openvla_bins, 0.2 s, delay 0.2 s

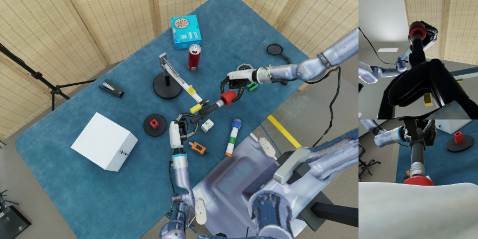R 204 -94 830, -59 78 20, -54 -57 62, 53, tips -27 88 122, -43 128 141, -31 76 72, -48 78 65, -63 79 55. L 64 0 794, 79 -59 -16, -58 -80 15, 27, tips 9 95 113, 31 116 139, 29 79 84, 44 75 72, 59 76 62. Camera 920, 0 -30 -96

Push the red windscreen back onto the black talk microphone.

126 130 127 128 129 124 4 128 128 128 128 128 128 128 128 128 128 128 128 128 128 128 128 128 128 128 128 128 1 128 128 128 128 128 128 128 128 128 128 128 128 128 128 128
